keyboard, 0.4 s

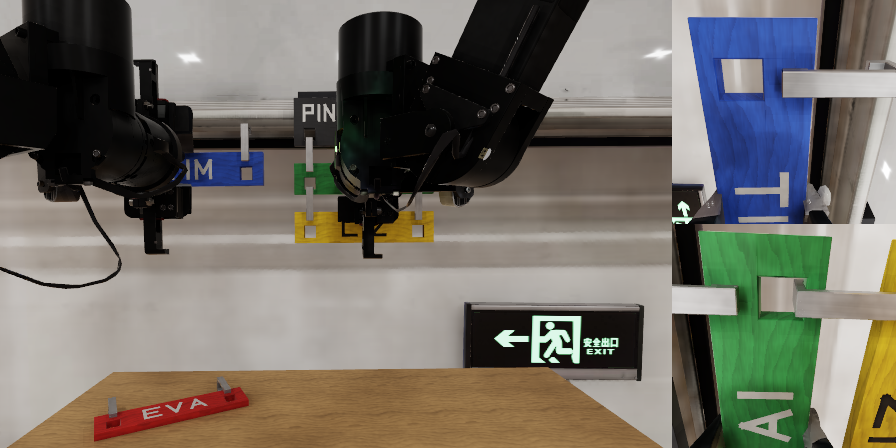R 32 -44 487, 1 2 100, 1 100 -2, 36. L -160 -51 451, 1 2 100, 0 -100 2, 36. Camera 114, 0 2 100, 100 1 0

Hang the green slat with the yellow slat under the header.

R> a1 r9 s1 x14 L> x14
